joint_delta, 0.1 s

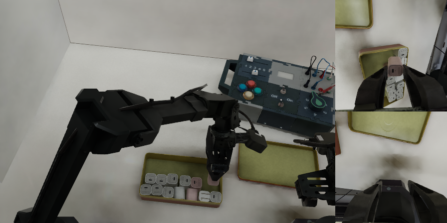R joints -2 -41 71 -1 59 -1, 105 -297 143, 0 0 -100, 1 -100 0, 52. L joints -54 36 -2 -17 73 49, 202 -75 85, -40 5 -92, -91 10 40, 29. Camera -110 44 820, 57 0 -82, 0 -100 0

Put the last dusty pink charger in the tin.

R500500500500500500499 L502518507497474508486
